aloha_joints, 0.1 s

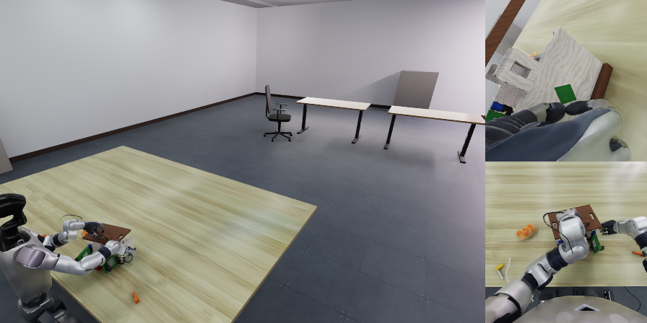R joints -46 -36 30 33 43 52 4, 379 -125 70, 27 91 -33, 53 -42 -74, 0, tips -8 88 128, -4 102 127, -12 81 87, -26 81 86, -39 85 77. L joints -42 -3 -44 -3 111 69 -86, 314 -10 176, 13 -40 -91, 96 27 1, 13, tips 3 81 132, 3 110 132, 12 82 88, 27 82 88, 40 85 79. Camera -206 -1270 1109, 76 50 -41, 55 -84 0
[-0.733, -0.058, -0.761, -0.055, 1.943, 1.209, -1.510, 0.15, 0.003, 0.081, 0.132, 0.003, 0.110, 0.132, 0.012, 0.082, 0.088, 0.027, 0.082, 0.088, 0.040, 0.085, 0.079, -0.801, -0.623, 0.532, 0.572, 0.751, 0.901, 0.075, 0.00, -0.008, 0.088, 0.128, -0.004, 0.102, 0.127, -0.012, 0.081, 0.087, -0.026, 0.081, 0.086, -0.039, 0.085, 0.077]

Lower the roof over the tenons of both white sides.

[-0.733, -0.058, -0.761, -0.055, 1.943, 1.209, -1.510, 0.00, 0.003, 0.081, 0.132, 0.003, 0.110, 0.132, 0.012, 0.082, 0.088, 0.027, 0.082, 0.088, 0.040, 0.086, 0.079, -0.844, -0.582, 0.551, 0.699, 0.727, 0.847, 0.142, 0.00, -0.008, 0.088, 0.128, -0.004, 0.102, 0.127, -0.011, 0.081, 0.086, -0.026, 0.081, 0.086, -0.039, 0.085, 0.077]
